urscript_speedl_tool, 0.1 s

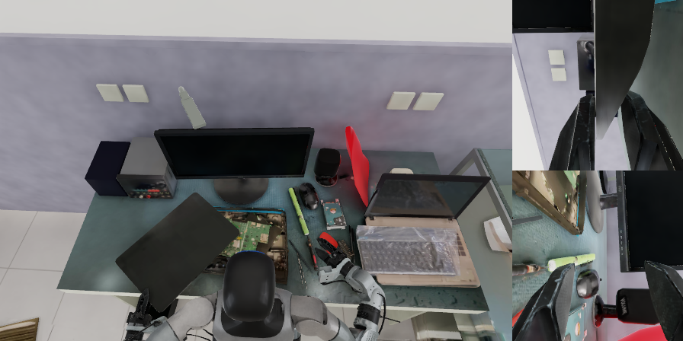R 200 978 363, -65 19 74, 2 -96 27, 50. L -351 1001 218, 11 2 99, 0 100 -2, 15. Camera 1087, -1 83 56, 100 1 0

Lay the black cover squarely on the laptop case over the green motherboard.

speedl(in_tool([0.000, 0.000, 0.000, 0.00, 0.00, 0.00]), a=5) # right
rq_move(100) # right
speedl(in_tool([0.032, -0.002, 0.115, -0.02, 0.77, -0.02]), a=5) # left
rq_move(255) # left
